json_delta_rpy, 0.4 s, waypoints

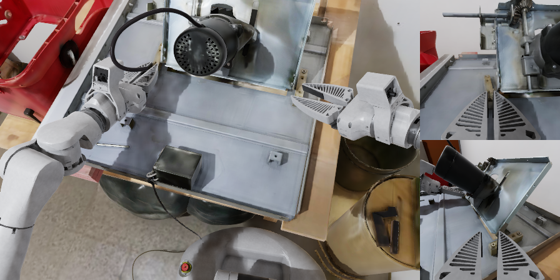R 658 -54 203, 51 75 -42, 83 -56 0, 32. L 711 320 181, 89 -17 -43, -19 -98 0, 10. Camera 230 29 827, 42 15 -90, 17 -98 -9

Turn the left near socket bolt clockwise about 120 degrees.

{"right": {"position": {"x": 5.2, "y": 1.9, "z": -8.8}, "rotation": {"roll": 0.4, "pitch": 0.1, "yaw": -0.1}, "grip": 0.12}, "left": {"rotation": {"roll": 0.0, "pitch": 0.0, "yaw": -0.1}, "grip": 0.21}}
